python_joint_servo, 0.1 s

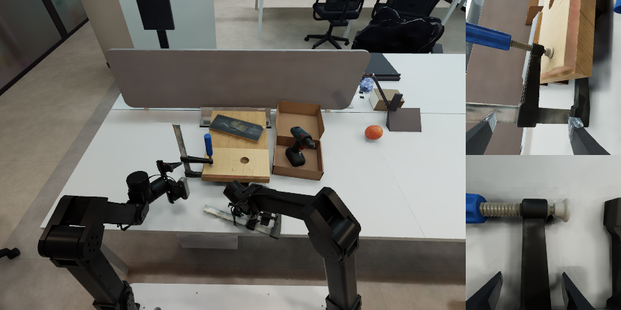R joints 44 114 73 -40 20 62, 318 -76 13, 33 -14 -93, -35 -94 2, 56. L joints -3 100 36 48 32 82, 429 193 129, 79 -57 -23, -35 -10 -93, 70. Camera -100 -12 826, 66 2 -75, 2 -100 -1
right.servo_j([0.762, 1.984, 1.280, -0.705, 0.349, 1.091])
right.gripper.move(0.056)
left.servo_j([-0.044, 1.738, 0.621, 0.846, 0.566, 1.439])
left.gripper.move(0.070)

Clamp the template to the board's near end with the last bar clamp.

right.servo_j([0.760, 1.993, 1.271, -0.695, 0.341, 1.084])
left.servo_j([0.052, 1.627, 0.645, 0.650, 0.663, 1.509])
